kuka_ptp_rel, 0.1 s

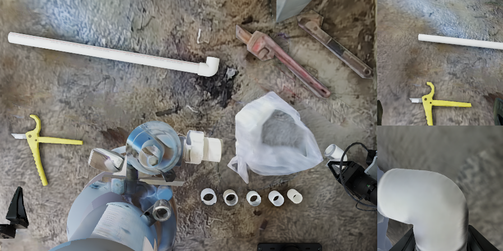R joints -34 97 64 -55 -26 4, 285 -334 75, 26 35 -90, -56 -71 -44, 42. L joints 65 92 95 -60 50 48, 273 511 306, 84 0 -55, 1 -100 2, 98. Camera 497 129 1060, -10 -4 -99, 2 -100 4

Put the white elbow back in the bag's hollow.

R: PTP_REL {A1 0.01, A2 -0.15, A3 -0.07, A4 0.07, A5 0.00, A6 0.03}
R: GRIP(35.2)
